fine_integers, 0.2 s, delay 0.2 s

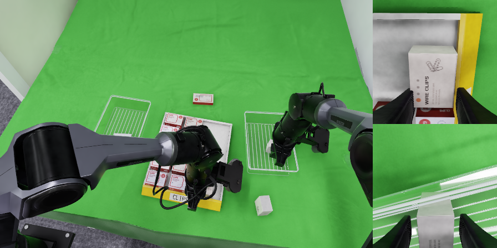R 369 -252 22, 2 -1 -100, -98 19 -2, 45. L 221 -36 40, 0 1 -100, -100 6 0, 37. Camera 12 -38 689, 51 8 -85, 15 -99 0
36862,-25202,2207,-19937,24128,-349,4452,22098,-3634,4040,-21515,22874,99,3746

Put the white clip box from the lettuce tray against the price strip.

36888,-25204,2207,-19928,24122,-358,1602,22098,-3634,4041,-21515,22874,99,5036
